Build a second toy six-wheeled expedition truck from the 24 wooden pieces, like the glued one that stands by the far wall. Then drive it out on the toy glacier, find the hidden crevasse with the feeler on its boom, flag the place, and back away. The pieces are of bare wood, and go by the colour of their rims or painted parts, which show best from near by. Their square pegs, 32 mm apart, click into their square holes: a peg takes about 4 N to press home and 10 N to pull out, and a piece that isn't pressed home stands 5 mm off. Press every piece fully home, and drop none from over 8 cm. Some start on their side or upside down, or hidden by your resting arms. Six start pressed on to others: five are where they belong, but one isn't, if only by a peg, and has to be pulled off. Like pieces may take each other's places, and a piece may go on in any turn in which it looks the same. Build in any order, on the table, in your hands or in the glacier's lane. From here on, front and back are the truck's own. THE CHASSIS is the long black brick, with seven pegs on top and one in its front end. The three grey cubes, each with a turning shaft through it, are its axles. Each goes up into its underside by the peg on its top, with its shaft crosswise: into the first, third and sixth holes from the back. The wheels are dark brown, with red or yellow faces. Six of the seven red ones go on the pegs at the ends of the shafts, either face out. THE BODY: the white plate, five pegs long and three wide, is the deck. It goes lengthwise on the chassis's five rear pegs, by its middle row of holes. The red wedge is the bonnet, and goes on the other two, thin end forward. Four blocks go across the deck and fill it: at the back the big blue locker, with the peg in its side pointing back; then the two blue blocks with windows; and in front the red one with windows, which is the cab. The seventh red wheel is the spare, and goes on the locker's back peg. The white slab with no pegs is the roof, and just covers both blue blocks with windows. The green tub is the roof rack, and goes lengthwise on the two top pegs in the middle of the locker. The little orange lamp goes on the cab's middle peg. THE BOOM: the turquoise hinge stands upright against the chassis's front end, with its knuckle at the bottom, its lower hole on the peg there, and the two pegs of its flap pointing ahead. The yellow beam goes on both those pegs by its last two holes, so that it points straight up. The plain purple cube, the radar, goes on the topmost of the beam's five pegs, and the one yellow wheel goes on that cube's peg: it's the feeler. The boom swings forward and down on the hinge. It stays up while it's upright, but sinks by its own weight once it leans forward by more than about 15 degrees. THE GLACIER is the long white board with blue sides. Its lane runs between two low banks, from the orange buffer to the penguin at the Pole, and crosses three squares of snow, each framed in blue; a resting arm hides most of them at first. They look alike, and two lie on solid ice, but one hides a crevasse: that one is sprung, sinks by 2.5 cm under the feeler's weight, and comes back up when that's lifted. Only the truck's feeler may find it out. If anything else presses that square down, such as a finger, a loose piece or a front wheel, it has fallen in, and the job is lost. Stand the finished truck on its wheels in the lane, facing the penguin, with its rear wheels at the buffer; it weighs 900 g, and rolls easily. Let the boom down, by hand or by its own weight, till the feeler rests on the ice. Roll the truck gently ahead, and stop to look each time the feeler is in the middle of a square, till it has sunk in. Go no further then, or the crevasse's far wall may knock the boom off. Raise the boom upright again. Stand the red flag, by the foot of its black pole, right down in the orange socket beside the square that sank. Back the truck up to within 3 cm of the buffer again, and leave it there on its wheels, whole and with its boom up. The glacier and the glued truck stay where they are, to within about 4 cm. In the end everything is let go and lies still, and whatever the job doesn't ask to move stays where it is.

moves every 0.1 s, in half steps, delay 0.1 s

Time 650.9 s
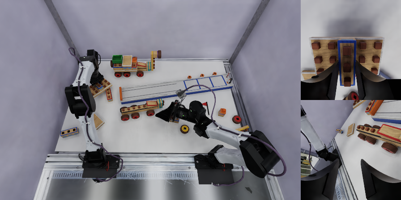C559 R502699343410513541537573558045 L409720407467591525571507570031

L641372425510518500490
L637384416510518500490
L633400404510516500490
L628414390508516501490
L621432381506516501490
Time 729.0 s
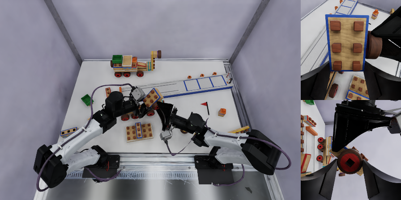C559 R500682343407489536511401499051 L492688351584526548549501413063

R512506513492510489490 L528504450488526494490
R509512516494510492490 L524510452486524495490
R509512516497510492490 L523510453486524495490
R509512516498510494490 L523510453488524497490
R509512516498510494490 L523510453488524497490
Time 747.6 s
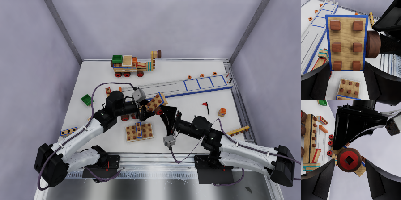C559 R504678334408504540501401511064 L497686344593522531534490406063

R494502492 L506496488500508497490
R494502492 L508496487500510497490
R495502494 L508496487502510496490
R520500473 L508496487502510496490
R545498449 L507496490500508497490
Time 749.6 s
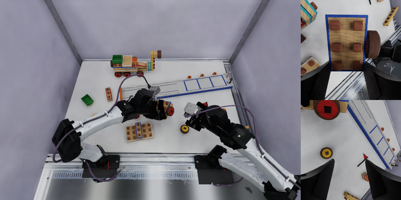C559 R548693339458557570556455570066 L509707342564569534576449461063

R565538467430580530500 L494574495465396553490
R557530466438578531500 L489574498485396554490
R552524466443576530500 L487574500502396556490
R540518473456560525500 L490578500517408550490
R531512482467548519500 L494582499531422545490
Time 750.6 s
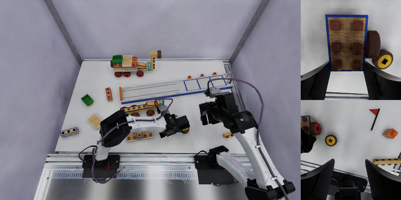C559 R564696336487579560596497526066 L520738334502588548593481531063

R497510490491500502500 L461518514511494519490
R498508491493500500500 L460516513510494520490
R500506493 L460514510510494520490
R500504497 L459514508508494521490
L459514508508494521490
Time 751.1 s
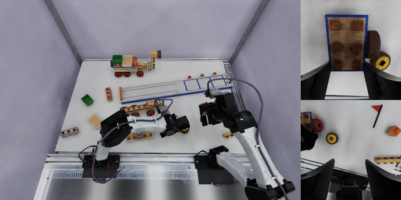C559 R564697335486581557597498526066 L521738335502587550593479532063

L459514508507494520490
L464510505506496518490
L470506503504496515490
L477502499501498512490
L482502499502500509490
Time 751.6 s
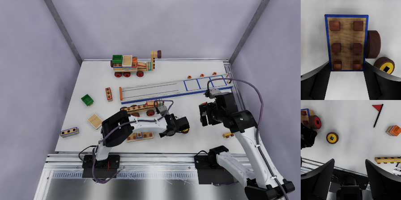C559 R564697335486581556597499526066 L518740336497585553592482534063

L486502498500502507490
L492502499
L492502499
L494502499
L495502496
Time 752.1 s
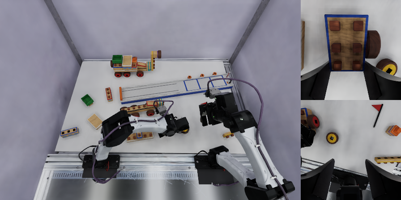C559 R564697335486581556597499526066 L517740337495584554593484534063

L496502498
L496502498
L496500498498502501516
L498502497498500501516
L498502497498500501515
L510496500
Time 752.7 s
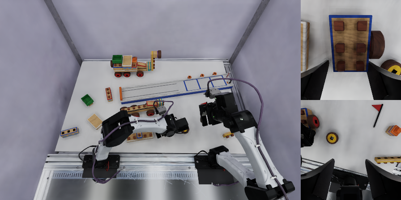C559 R564697335486581556597499526066 L515740336492584553593487533077

L514494502500500493500
L514494502500500493500
L516494501500500493500
L505472494499500496500
L494448485500498500500
L491424477496510505500
L490402473493520508500
L493404470488546514500
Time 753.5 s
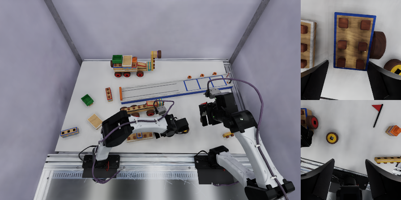C559 R564697335486581556597499526066 L513738335489584553594492532078

L492418469482568523500
L485440469477588532500
L480456470474598539500
L478460474471606539460
L481456481473608535460
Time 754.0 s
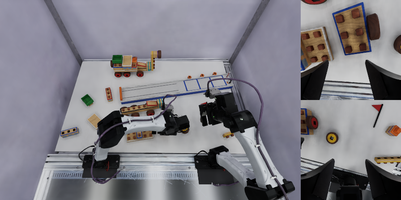C559 R564697335486581556597499526066 L509730330491588547599514492073

L486454488473610530460
L489454496475612526486
L492456503475612523491
L496458508477614522500
L500458510479616518500
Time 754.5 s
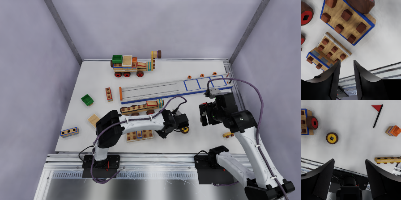C559 R564697335486581557597499526066 L504728328495593536567530433027

L505460514479618515500
L510462517480618513500
L514466519480618510500
L520470517482620509500
L525472517484620505500
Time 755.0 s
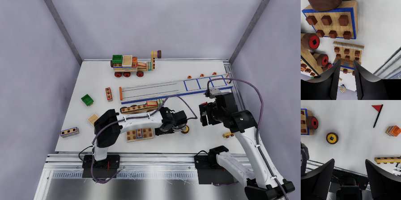C559 R564697335486581557597499526066 L501726331499597526505526403027

L531474515484620502500
L534476515484620499500
L537482513485620496500
L540486510486620495500
L542492506490612490500
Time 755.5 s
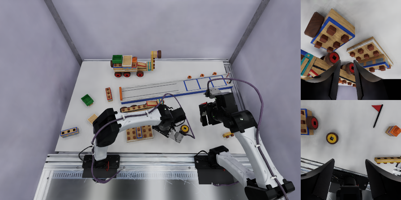C559 R564697335486581557597499526066 L503726335503599515440514421027

L545496504490604487500
L537502503492578486500
L531506505492554486500
L523502501494530485500
L520496497494516485500
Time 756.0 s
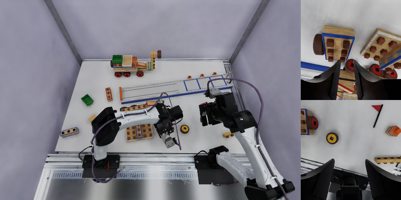C559 R564697335486581557597499526066 L506729337506599508409509459027

L519490496494508485500
L520486493494504485500
L517486493492502486500
L515486494492502486500
L514486495493500488500
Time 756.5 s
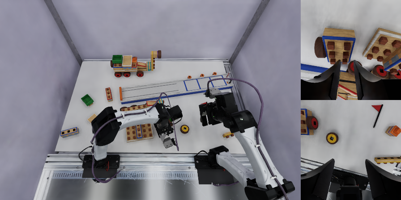C559 R564697335486581557597499526066 L507730337508599507407510464027

L510488497497500490500
L508490497498500494500
L503498498
hold
hold
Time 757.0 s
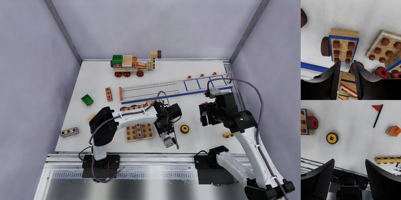C559 R564697335486581557597499526066 L508728337514599504408514464027

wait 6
L491504504501512502500
L484506509501522502500
L485518514501522502500
L492522516500516500500
L504518515502510496500
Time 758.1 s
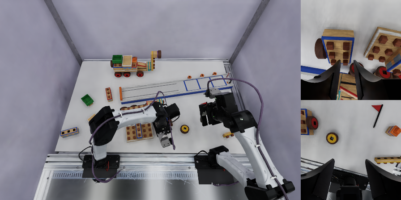C559 R564697335486581557597499526066 L506730338511599503405511470027

L510518510501508494500
L509522508500506497500
L505520506
L504522505
L501528504
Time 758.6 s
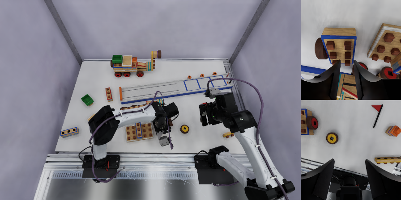C559 R564697335486581557597499526066 L507731340514599505404514474027

L501534504
L499534506
L500530503
L500524500
L499518498
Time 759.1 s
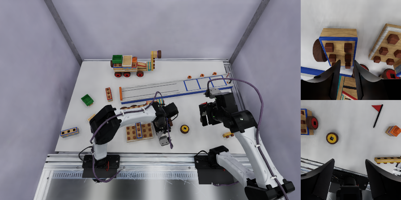C559 R564697335486581557597499526066 L507734341514599505404515474027

L499518498
L498518497497500502493
L498518497497500502493
L498516497497500502495
L499512498
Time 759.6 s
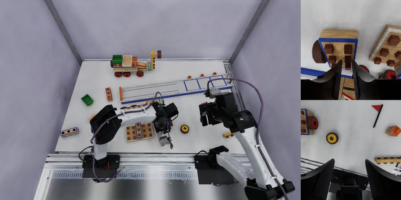C559 R564697335486581557597499526066 L507735341513599504404514475020

L500504500
hold
L500500500499500498480
L500500500499500498480
L500500500500500500488
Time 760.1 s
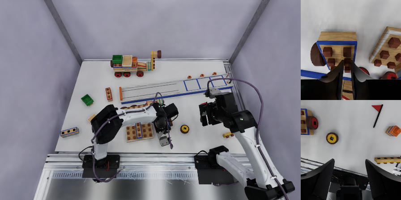C559 R564697335486581557597499526066 L507736341513599503404514474013

L499500498498500501488
L499500498498500501488
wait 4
L485480494496494505490
L474460489493488510490
L473438490490460513490
L474414492488436511490
L483410497490410507490
L480420497489394506490
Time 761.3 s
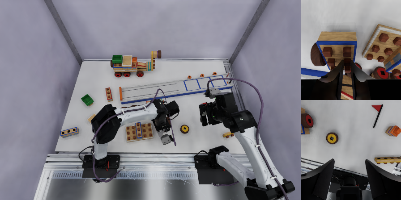C559 R564697335486581557597499526066 L505729340509600501409509460013

L467440492489386508490
L457452489487384510490
L453454487489382508490
L456452488492382506490
L459452488494382505490
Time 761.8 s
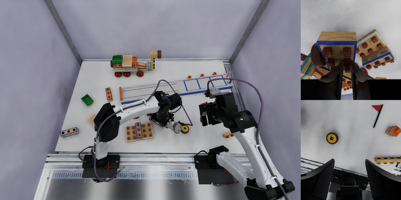C559 R564697335486581557597499526066 L502721340506600499449503414013

L458454487496384505490
L458454487496384505490
L458452487498384504490
L459450488501382502490
L459446488503382500490
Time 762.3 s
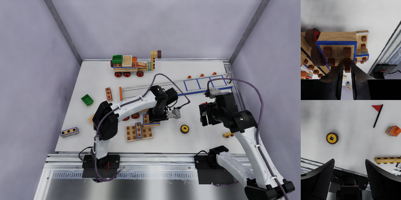C559 R564697335486581557597499526066 L494719338501600497513497401013

L457444489504384499490
L452444486506384501490
L444454482504386502490
L441464481504386502490
L440472482504386502490
